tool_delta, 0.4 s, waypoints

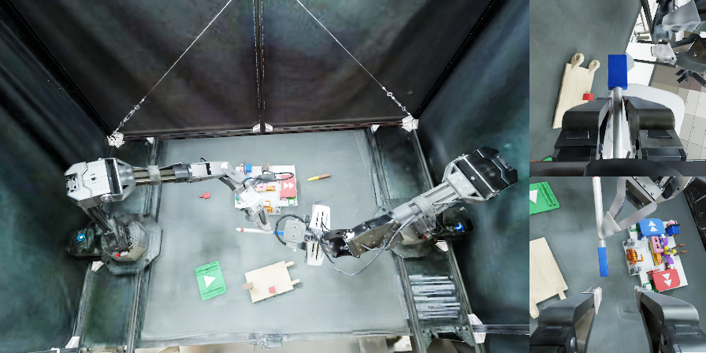R 76 839 237, -50 78 37, 19 -32 93, 36. L -9 862 244, 59 50 -64, 34 -87 -36, 9. Camera 1036, -2 90 43, 100 2 0

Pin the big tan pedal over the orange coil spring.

R515481503502508492499 L501498500500500499491
